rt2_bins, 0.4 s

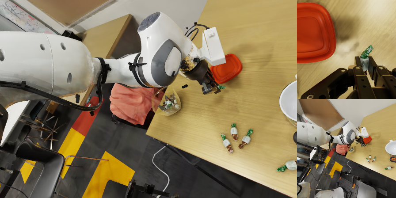R 582 -186 54, 1 -2 -100, -94 -35 0, 16. Camera 229 -514 604, 37 71 -60, 26 -70 -67

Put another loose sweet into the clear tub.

0 127 154 153 129 129 72 254
